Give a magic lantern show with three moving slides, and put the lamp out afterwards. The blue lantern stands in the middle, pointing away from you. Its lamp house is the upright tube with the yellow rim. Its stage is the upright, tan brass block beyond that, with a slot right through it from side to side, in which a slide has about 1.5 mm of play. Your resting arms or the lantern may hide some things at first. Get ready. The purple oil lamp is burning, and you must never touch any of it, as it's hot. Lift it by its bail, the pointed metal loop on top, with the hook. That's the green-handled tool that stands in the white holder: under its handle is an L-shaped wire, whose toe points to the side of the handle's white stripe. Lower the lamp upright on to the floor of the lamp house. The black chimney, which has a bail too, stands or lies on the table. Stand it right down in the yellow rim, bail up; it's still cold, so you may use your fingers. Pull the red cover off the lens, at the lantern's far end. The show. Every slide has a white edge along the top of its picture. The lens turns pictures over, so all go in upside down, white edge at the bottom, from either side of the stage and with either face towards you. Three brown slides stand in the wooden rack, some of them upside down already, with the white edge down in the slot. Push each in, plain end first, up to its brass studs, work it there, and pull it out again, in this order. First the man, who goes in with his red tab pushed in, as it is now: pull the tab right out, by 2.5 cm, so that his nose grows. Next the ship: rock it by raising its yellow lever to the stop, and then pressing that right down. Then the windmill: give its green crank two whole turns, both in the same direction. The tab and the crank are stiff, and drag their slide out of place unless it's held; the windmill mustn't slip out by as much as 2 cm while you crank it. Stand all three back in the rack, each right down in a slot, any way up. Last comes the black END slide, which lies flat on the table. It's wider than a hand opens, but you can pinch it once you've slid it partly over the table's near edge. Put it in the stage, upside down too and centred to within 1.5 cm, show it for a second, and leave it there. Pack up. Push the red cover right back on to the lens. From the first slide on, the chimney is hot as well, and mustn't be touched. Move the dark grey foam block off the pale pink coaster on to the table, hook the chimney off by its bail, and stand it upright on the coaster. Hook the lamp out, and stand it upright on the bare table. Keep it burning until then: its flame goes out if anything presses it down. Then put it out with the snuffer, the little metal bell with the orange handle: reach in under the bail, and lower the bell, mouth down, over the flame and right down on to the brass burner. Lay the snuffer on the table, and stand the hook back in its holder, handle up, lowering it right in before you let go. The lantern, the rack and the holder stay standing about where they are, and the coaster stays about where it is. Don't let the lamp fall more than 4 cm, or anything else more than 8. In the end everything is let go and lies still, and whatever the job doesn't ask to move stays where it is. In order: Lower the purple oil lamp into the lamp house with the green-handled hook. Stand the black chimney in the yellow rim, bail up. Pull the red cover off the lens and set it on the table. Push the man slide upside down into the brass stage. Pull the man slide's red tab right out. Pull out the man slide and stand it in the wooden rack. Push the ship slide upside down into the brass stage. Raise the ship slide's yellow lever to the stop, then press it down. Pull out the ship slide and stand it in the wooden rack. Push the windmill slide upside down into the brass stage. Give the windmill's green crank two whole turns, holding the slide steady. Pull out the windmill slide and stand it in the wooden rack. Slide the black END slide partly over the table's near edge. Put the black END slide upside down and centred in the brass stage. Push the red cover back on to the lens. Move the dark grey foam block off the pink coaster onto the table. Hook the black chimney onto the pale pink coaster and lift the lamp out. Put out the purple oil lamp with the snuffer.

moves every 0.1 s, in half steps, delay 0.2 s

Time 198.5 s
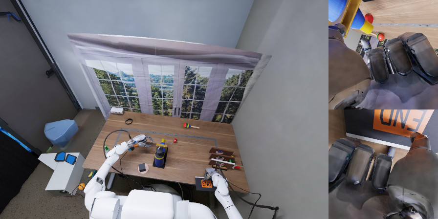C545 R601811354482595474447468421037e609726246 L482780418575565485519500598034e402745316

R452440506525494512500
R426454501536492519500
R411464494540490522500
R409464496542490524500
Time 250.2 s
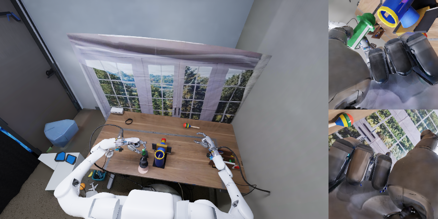C545 R582757418415533540458501409070e614729280 L471743378563555445552522582015e376719305

L489516491500498496490
L491514493500498496490
L491514495
L491514495502498496490
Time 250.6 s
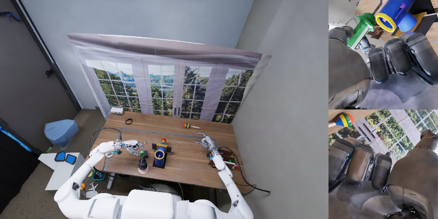C545 R582757418415533540458501409070e614729280 L469747376565554446551521583015e377723301

L491514495
L493512495
L496506498
Le504510496
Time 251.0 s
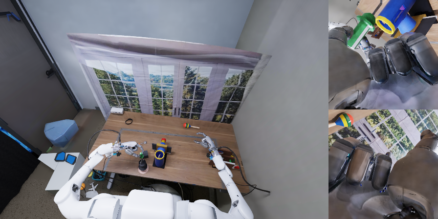C545 R582757418415533540458501409070e614729280 L467749375566553447551520584015e377724299

Le504510496
hold
hold
hold
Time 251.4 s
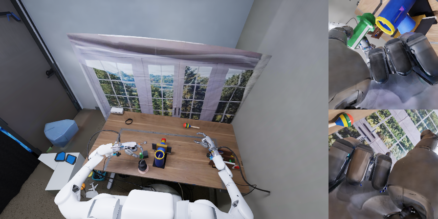C545 R582757418415533540458501409070e614729280 L467750375567553447551519584015e377725299

L500516500
L502528500
L502530500
L502522500
L500518502
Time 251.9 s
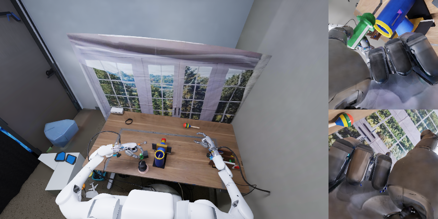C545 R582757418415533540458501409070e614729280 L467754375567553447551520584015e378727299

L500518502
L500516500
L502512500
L504506498
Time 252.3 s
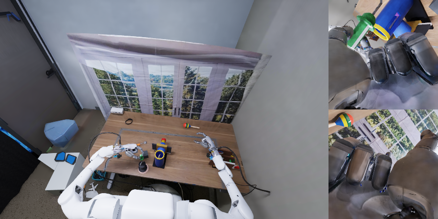C545 R582757418415533540458501409070e614729280 L467757375567553447551519584015e380729299

L508502495
L513500493
L513502491
L511502489
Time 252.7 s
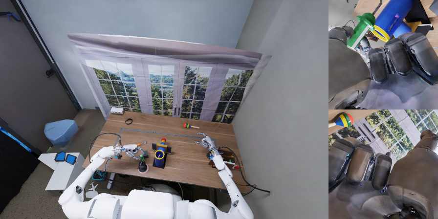C545 R582757418415533540458501409070e614729280 L468759375567553447551519584015e380730299

L511502491
L511500491
L513500491
L507502493
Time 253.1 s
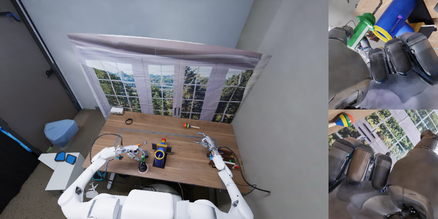C545 R582757418415533540458501409070e614729280 L470759373567552447551519584015e380730298

L504502496
hold
hold
hold
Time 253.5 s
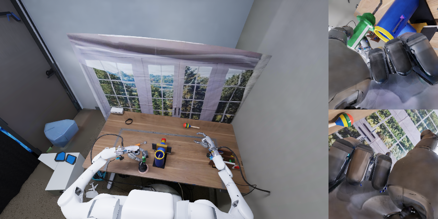C545 R582757418415533540458501409070e614729280 L472759372567552447551519584015e379729297

hold
L498484500
L498468500
L500448500
L500440500
L517446508502496500490
L536456515500492502490
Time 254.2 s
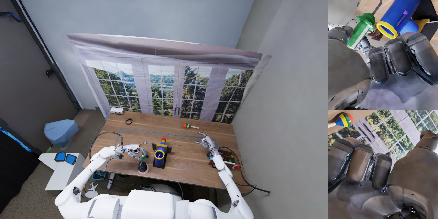C545 R582757418415533540458501409070e614729280 L471752372567552447551520584015e378726297

L566464522498486502490
L589464532500482502490
L604474537502482502490e523530530
L610480538502482500490e534546539
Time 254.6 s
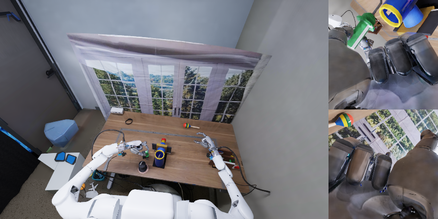C545 R582757418415533540458501409070e614729280 L480744377571553453543521588015e377723298

L603490533502486496490
L595498525503490494490
L568504518502494496490
L547502508
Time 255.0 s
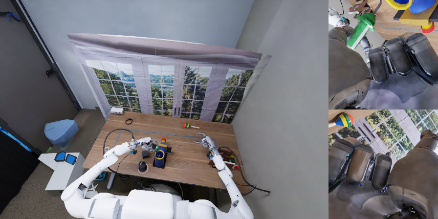C545 R582757418415533540458501409070e614729280 L499742385576554463531520593015e382730304

L523498506
L508498503
hold
hold
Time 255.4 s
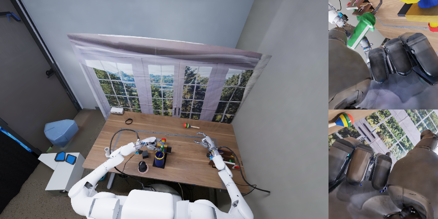C545 R582757418415533540458501409070e614729280 L507743387577553465530519594015e387735308

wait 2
L502514500502502498490
L500528498502506500490
L500542498500506500490
L500546498498506500490
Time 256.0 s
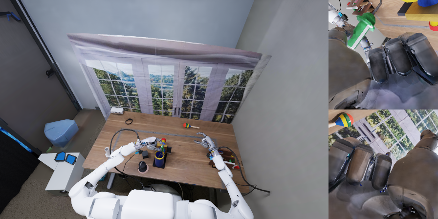C545 R582757418415533540458501409070e614729280 L507745387577553465531518593015e387735308

L500544498
L500542500
L494530503
L490522503
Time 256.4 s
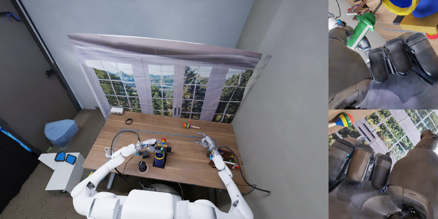C545 R582757418415533540458501409070e614729280 L507753387576553462534518592015e389737308

L484512505
L480506506
L479504508
L481502508
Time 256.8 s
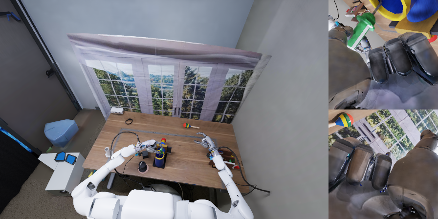C545 R582757418415533540458501409070e614729280 L505756388576553462534518592015e389738308

L488500503
L494498501
L498490498
L500482498
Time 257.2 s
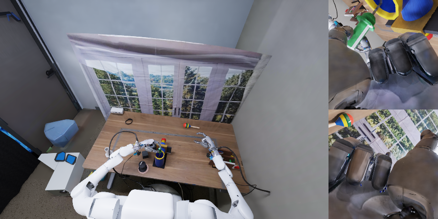C545 R582757418415533540458501409070e614729280 L502756389576553462534518592015e388737308

L500472498
L500466498
L498450500
L498438500
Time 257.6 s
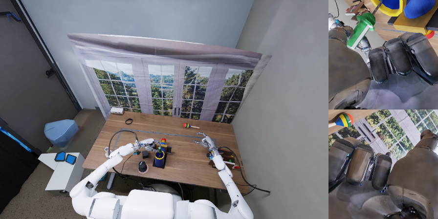C545 R582757418415533540458501409070e614729280 L502753389576553462534519592015e388736308

L498432500
L500432500
L500432500
L500432500
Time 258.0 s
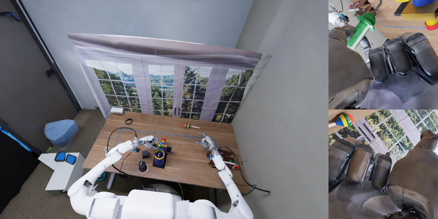C545 R582757418415533540458501409070e614729280 L502742389576553461534519592015e386733309

L498432500
L498432500
L498430500
L500430500
